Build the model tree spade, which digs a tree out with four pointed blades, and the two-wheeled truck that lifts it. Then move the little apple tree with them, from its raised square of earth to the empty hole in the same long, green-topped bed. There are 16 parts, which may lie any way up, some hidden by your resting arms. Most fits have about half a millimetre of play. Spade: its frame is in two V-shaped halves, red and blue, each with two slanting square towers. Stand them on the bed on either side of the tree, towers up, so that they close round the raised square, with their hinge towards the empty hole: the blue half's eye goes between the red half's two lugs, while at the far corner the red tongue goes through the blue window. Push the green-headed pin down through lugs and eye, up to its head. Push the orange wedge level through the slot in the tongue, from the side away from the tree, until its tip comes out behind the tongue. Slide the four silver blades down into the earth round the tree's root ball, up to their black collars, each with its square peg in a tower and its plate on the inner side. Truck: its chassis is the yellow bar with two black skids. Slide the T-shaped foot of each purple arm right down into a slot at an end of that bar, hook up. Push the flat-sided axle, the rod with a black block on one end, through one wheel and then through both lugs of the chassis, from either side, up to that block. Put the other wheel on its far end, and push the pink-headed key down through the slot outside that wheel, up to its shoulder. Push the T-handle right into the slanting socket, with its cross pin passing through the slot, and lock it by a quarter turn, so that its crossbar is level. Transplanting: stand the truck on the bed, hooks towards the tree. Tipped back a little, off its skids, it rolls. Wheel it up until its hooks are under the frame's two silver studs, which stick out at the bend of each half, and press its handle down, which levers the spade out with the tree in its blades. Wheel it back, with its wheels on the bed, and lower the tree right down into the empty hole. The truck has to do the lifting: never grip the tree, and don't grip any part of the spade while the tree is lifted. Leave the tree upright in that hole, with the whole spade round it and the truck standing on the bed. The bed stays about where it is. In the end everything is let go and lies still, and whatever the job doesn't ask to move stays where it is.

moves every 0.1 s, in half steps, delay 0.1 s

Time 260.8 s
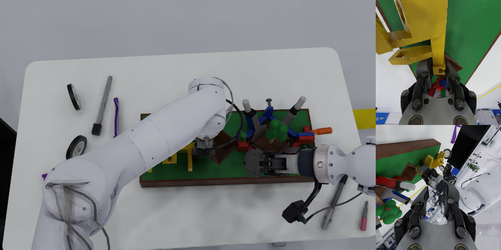C567 R532702312417554516444422471030e633618264 L508738333499600500497500600027e454653281

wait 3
L500502500500500500514
L500502500500500500513
L500500500500500500511
hold
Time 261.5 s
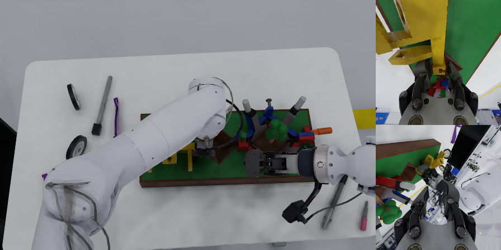C567 R532702312417554516444422471030e633618264 L508738333499600500497500600038e454653281

hold
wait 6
L500488500
L500476500
L498458502
